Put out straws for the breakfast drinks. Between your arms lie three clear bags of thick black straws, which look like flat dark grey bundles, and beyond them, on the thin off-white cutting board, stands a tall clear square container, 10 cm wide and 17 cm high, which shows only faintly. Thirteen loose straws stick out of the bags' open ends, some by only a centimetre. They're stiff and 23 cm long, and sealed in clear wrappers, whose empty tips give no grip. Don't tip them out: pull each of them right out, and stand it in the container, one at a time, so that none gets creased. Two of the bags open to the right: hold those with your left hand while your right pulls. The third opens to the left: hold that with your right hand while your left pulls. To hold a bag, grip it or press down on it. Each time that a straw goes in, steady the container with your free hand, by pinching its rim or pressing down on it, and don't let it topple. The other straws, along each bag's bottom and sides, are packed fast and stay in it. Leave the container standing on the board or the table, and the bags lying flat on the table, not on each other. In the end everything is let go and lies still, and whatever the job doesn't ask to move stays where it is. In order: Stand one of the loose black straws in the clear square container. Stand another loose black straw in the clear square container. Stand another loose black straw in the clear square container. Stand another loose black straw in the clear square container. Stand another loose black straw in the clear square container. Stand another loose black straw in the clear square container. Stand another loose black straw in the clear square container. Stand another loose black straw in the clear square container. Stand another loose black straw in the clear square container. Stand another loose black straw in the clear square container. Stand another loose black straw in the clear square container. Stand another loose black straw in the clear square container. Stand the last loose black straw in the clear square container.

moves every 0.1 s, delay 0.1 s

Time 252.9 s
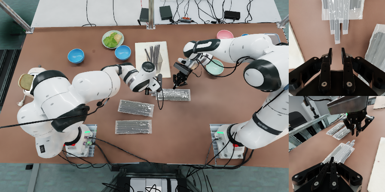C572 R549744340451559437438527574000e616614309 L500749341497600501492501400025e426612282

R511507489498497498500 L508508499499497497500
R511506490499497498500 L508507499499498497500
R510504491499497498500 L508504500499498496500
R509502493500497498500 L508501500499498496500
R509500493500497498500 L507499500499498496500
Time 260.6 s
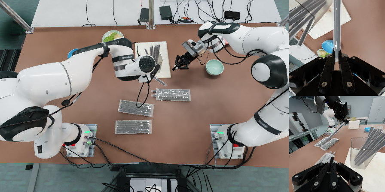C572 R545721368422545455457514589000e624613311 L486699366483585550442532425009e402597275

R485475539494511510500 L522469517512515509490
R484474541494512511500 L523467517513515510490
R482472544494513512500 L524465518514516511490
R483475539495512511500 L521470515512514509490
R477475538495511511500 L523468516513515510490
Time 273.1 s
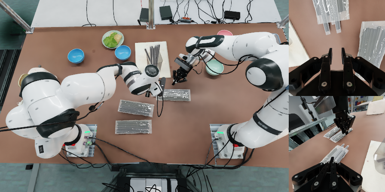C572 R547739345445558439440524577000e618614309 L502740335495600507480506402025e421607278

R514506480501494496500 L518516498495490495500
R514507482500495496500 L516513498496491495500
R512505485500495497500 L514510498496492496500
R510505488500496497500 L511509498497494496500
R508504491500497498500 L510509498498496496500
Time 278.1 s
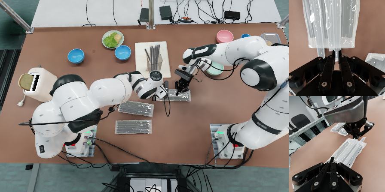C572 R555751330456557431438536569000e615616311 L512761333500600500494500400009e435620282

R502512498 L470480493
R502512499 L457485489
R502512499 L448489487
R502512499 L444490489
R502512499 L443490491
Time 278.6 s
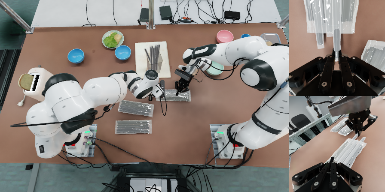C572 R555751329456557431438536569000e615616311 L503759332498600499497499400009e431616281

R502512499 L443490491501503498490
R502512499 L444489491501503498490
R502512499 L444489491501503498490
R502512499 L445489493501503498490
R502512499 L446487494500503497490
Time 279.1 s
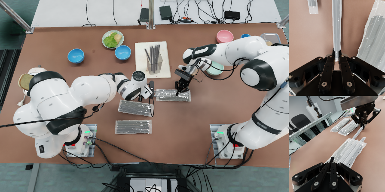C572 R555751329456557430438536569000e615616311 L485759332497600500497500400009e424609280

R502512499 L447486495500503497490
R502512499 L447483495500503497490
R502512499 L448481495501503497490
R502512499 L452479501501503497490
R502512499 L456477508501504497490
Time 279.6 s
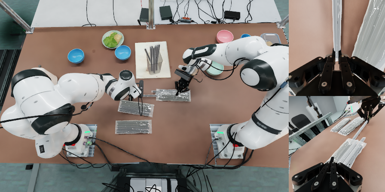C572 R555751329456557430438536569000e615616311 L468758333497600499498499400009e415604279

R502512499 L467469507501504497490
R502512499 L477461505501504497490
R499502505501501501500 L488456500501505498490
R497492511504501502500 L495453498502506499490
R493480518507501504500 L502457500503507501490
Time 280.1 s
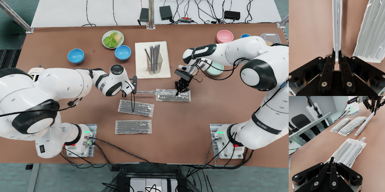C572 R555751329456557430438536569000e615616311 L459748338498600500495500400009e405599279

R490468525510501505500 L507462503505508502490
R487459529511501505500 L510468506505508503490
R485448536511503507500 L519463513509512505490
R483443542511505509500 L526456519511515508490
R485451541507508509500 L529452521513516508490
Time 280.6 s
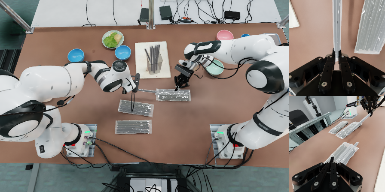C572 R552742337453561436436526572000e617612307 L464736341494600507484506401009e397596277

R487460538502510510500 L530451521512516508490
R488469534499510510500 L526455519512515507490
R487475533497511510500 L523457520512514507490
R486476534496511510500 L522459520512514507490
R485478534496511510500 L521461520512514507490
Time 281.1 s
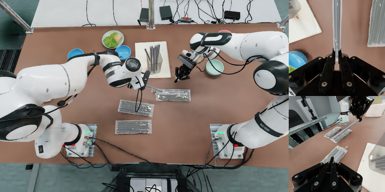C572 R550730349443560444441518579000e621609304 L475721349487597522465517408009e398596275

R484479536496511511500 L522461521513514508490
R484479538495511511500 L522461522513515508490
R485480536496511510500 L521465521512515508490
R485479538496511511500 L522465523513516509490
R484478539495511511500 L523464525513517510490
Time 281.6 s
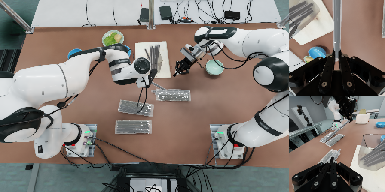C572 R548725358432552449449516585000e623610307 L483707355485591538450526417009e399596274

R485479536496510510500 L522468523512515509490
R485478538495511510500 L523466524513516509490
R485477540495512511500 L523464526514517510490
R486478537495511510500 L520468523513515509490
R486477539495512510500 L520466523514515510490
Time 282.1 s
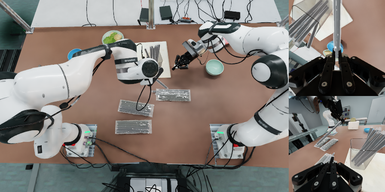C572 R545720369422544456458514589000e624613310 L491695363485583554434532432009e402597274

R485475541494512511500 L521464524515517511490
R486477536495511509500 L518470520513514509490
R484476539495511510500 L518467521514515510490
R481474541495512511500 L519464524516517511490
R483477535495510510500 L515471520513514509490
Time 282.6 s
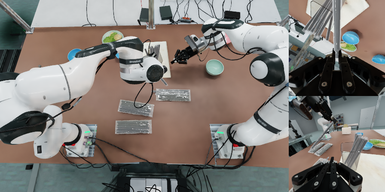C572 R542715379413535465468514593000e625615313 L497683370488572568421535449009e403597273

R477479534495510510500 L516469520514515510490
R470479535496511511500 L518466523516516511490
R460481531497510510500 L519463525518518512490
R454486527498509509500 L519462526519519513490
R454491520499506507500 L517465526519520513490
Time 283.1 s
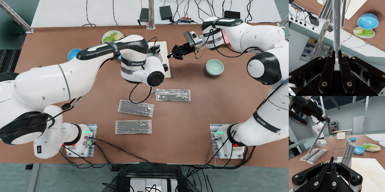C572 R535710387407526473476514596000e624618316 L502671378493556583411533470009e404598273

R456494515500505505500 L514467526519520513490
R468495514500504504500 L509470525519519514490
R478493514500504503500 L504475521518517514490
R487492514500504503500 L501484513513514511490
R491491515500504503500 L498490509511512510490
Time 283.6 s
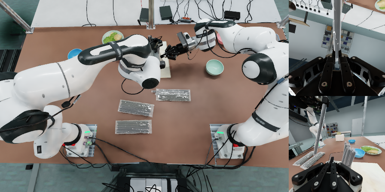C572 R524711388406523474477513596000e621620318 L506658387503533594403524495009e403598274

R492490515500504503500 L496492507510511509490
R492490514500504503500 L494492507510511508490
R493493511500503502500 L493494505508510507490
R495496507 L492495503507509506490
R497499504 L491496501506509505490
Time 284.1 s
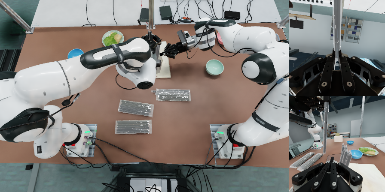C572 R523708391405521477480512597000e621621318 L505655392508520598401512506009e403598274

L491496499506509504490
L490496499505509504490
L491497497503507503490
L492498495501506502490
R501498499 L494499493500505501490
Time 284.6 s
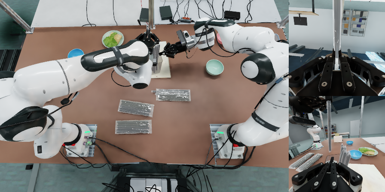C572 R522709392405521478480513597000e621621318 L503653395512513598401506511009e402597275

R501499499 L496499493500505501490
R501499499 L496500493500505501490
L496500493500505501490
L495500494499504500490
L495500495
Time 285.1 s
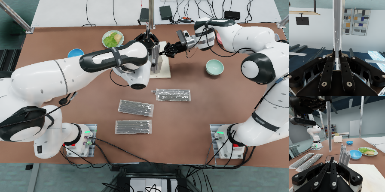C572 R522708392405521478480513597000e621621318 L503653394515512598401505514009e400597275

L497499497
hold
hold
L503501501
L503501501
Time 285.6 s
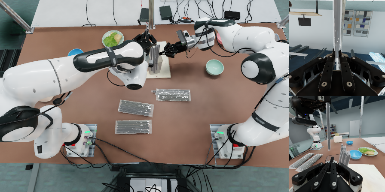C572 R522708392405521478480513597000e621621318 L501653393517513598402506516009e397596274

L503501501
L503501502
L503501502
L502501502
L502501503
R502507497499500500500 L510501506
R502514495497500500500 L518501509
R502521494496500499500 L528501513
R502526494496500499500 L536502516
R502528495495500499500 L538504517
R501529496495500499500 L537506518
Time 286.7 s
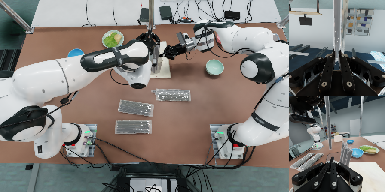C572 R523713390405521477480516597000e621622319 L508653395518512598402505517009e403598275

R501522498497500500500 L529510515
R500515499 L521513511
R501515500 L513523507
R501515500 L507530504
R501515500 L504538503
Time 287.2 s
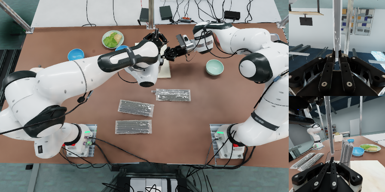C572 R523715389405520477480518596000e621624320 L516659398517511598402505517009e413602277

R501515500 L503542503
R501515500 L503544502
R501515500 L502545501
R501515500 L501544501
R501515500 L500543500
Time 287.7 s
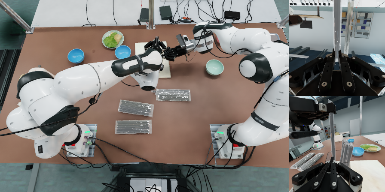C572 R523715389405520477480518596000e621624320 L517676399517514598402506517009e421607279

R501515500 L499542500
R501515500 L499540500
R501515500 L499526500
R501515500 L499522501
R501515500 L500517501
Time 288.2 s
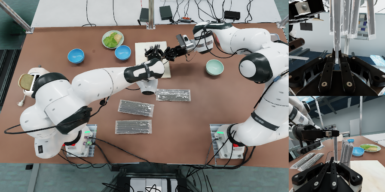C572 R523715389405520477480518596000e621624320 L517693399517514597402505516009e428613280

R501515500 L500515501
R501515500 L501512502
R501515500 L501511502
R501515500 L502508502
R501515500 L503506502
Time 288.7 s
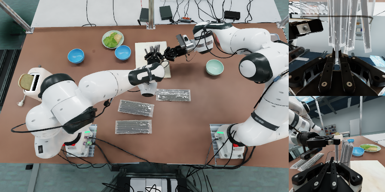C572 R523715389405520477480518596000e621624320 L516701398517515597401505516009e431616280

R501515500 L503504502
R501515500 L503503503
R501515500 L503503503
R501515500 L503502503
R501515500 L504500503
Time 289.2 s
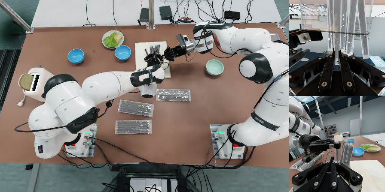C572 R523715389405520477480518596000e621624320 L516705398517515597401505516009e433618281

R501515500 L504498503
R501515500 L503498503
R501515500 L503498503
R501515500 L503498503
R501515500 L503498502
R501515500 L502498502
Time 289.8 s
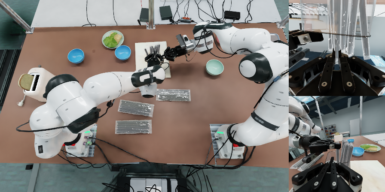C572 R523715389405520477480518596000e621624320 L516705399517514598401506516009e434618281

R501515500
R501515500
R501515500
R501515500
R501515500
R501515500
R501515500
R501515500
R501515500 L499499499500500500517
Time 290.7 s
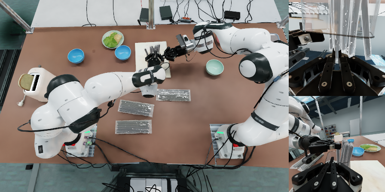C572 R523715389405520477480518596000e621624320 L517705399517513598401506516009e434619281

R501515500 L499499498500500500516
R501515500 L499499497500500500517
R501515500 L498499495500500500506
R501515500 L496497485
R501515500 L494496474499500500500
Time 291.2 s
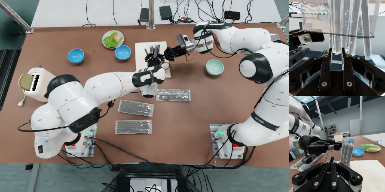C572 R523715389405520477480518596000e621624320 L517705399517513598401506516026e434619281

R500505502501499499500 L488494465494497496500
R499495504503499500500 L481493459489495493500
R500482508505499500500 L471490455483492490500
R500469511507499501500 L465488452479490488500
R506466512507499501500 L463490450476489487500
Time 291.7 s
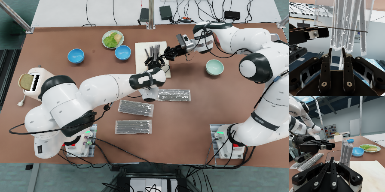C572 R522714390405520477480517597000e621623320 L515704390514519597402514511026e430614278

R513469511507499501500 L463492449474490488500
R525481508505498500500 L465496450474490489500
R535492504503497499500 L468499451474490490500
R541503493502494497500 L471503452474489491500
R542509485502492495500 L474506453474489491500
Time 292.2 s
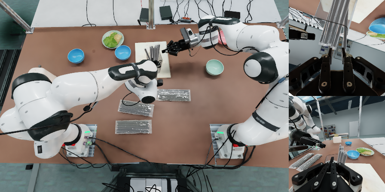C572 R528706395404520479481512597000e624620318 L506701376505544589406532489026e416603275

R535513473503490493500 L477509456475488491500
R528515465504488492500 L479510458475488491500
R520515459504487491500 L482512460476488491500
R516515456504486491500 L485514461476488491500
R514516455505486490500 L488516463476487491500
